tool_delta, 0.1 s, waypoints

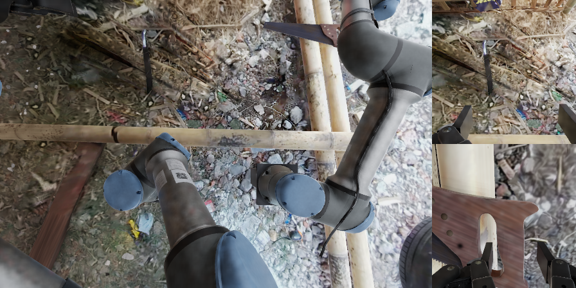R 674 918 675, 8 100 2, 99 -8 13, 47. L -320 331 282, 1 87 49, 100 0 -2, 87. Camera 1128, -2 100 8, 100 2 0

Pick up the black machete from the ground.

R500498501500499501499
